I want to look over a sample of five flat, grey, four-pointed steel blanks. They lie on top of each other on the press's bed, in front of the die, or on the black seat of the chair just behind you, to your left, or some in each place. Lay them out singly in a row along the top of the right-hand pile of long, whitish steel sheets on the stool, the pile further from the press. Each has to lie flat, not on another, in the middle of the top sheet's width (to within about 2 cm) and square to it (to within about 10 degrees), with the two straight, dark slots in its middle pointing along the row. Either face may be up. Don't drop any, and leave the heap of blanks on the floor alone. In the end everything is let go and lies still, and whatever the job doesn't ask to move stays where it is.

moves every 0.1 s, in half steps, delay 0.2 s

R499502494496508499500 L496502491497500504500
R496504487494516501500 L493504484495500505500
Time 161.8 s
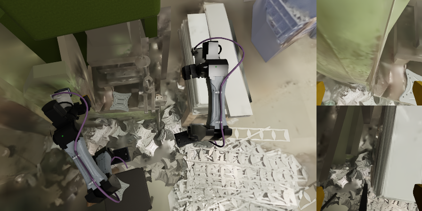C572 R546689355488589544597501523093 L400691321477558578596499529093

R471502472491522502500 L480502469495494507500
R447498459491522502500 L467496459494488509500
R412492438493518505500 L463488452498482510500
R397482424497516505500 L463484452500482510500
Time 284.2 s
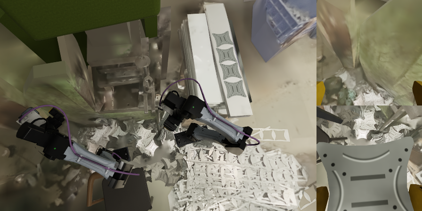C572 R520716303478597505559509580083 L371684296437551559569502572093

R606504554515580474490
R611502545514582472490
R615502537512582470490
R619502528508582469490
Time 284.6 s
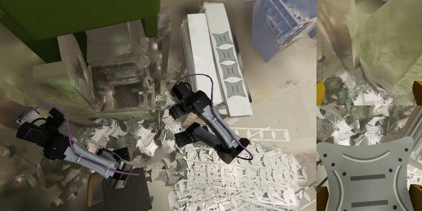C572 R532716316492598520589498546083 L371684296437551559569502572093

R620500520506582469490
R620498514504582468490
R616496511504582470490
R616492511508582471490
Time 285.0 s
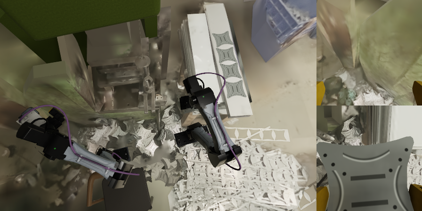C572 R549715323513596524599486502083 L371684296437551559569502572093

R618490511512584472490
R619488517522582474490
R622488524527582475490
R627492529538580475490
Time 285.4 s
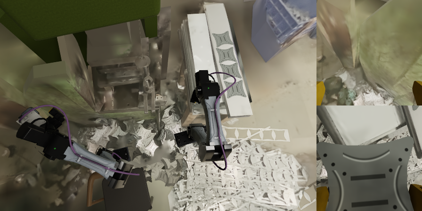C572 R566717325533594512588475459083 L371684296437551559569502572093

R630498532542578474490
R636506533550572473490
R641514530553570472490
R641522518555564470490
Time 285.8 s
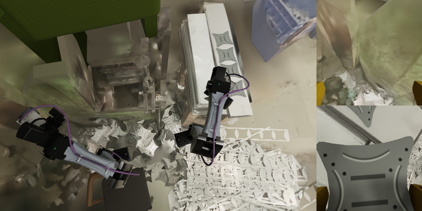C572 R585716329545589509558479422083 L371684296437551559569502572093

R642520512555558468490
R627528497547550471490
R614532490540542473490
R584544486526532483490
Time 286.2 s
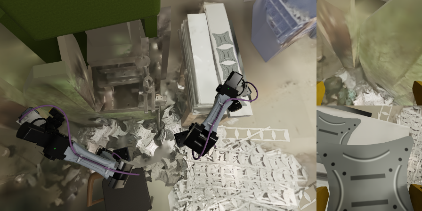C572 R605722328558581510525494403083 L371684296437551559569502572093

R565554482514524493490
R541554490504514499490
R526552493499508504490
R513534498
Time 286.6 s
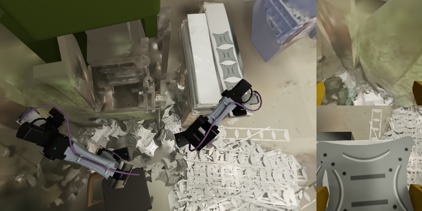C572 R618731324563578504505501400083 L371684296437551559569502572093

R506518499
R502506500
R500506498
R498506498
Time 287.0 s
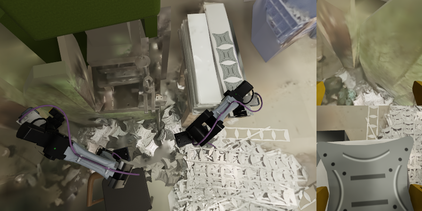C572 R620735324561579502503500400083 L371684296437551559569502572093

R498508498
R498504498
hold
R502496500
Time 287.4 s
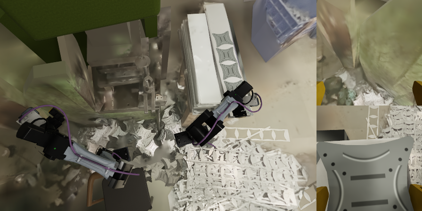C572 R620737324561579502503500400083 L371684296437551559569502572093

R500494500
R500496500
R498496500
R500496500
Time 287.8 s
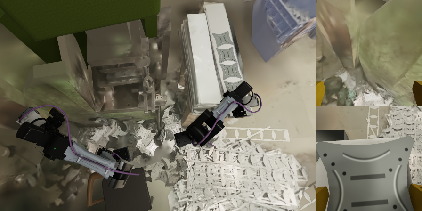C572 R620737324561579502503501400083 L371684296437551559569502572093

hold
hold
hold
R498508500497500504490
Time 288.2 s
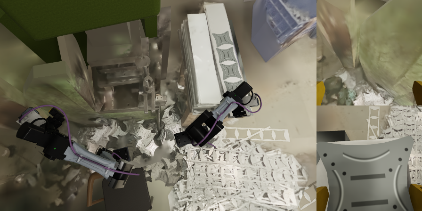C572 R620736324562579503503501400083 L371684296437551559569502572093

R498516498495500505490
R498524498495500507490
R498530498492500509490
R498530498492500509490
R498526498492500509490
R498518498495500505514
R498516498495500505511
R500498500500500500509
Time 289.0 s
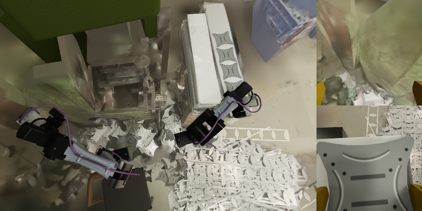C572 R620738323560580501503499400084 L371684296437551559569502572093

R500482500505500495500
R500464500508500489500
R500448500513500484500
R498444498513500484500
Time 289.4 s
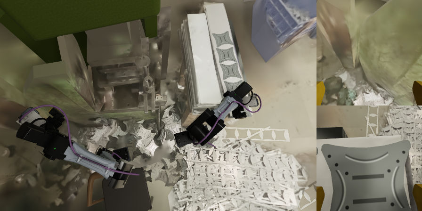C572 R620737323561579502503500400093 L371684296437551559569502572093

R498450498513500484500
R486450487516500483500
R474446478519500477500
R460434466526500471500
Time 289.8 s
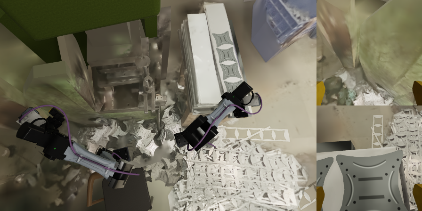C572 R620730324567574507503507400093 L371684296437551559569502572093

R455424460531500465500
R462434466527500469500
R469448473522500474500
R482478486511500488500
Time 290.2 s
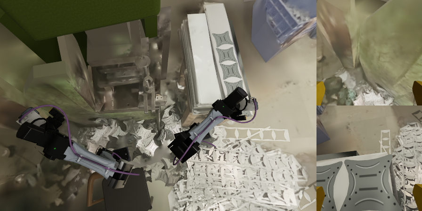C572 R614717318579558518505522403093 L371684296437551559569502572093

R493498495
R500506500
R500506500
R500506500
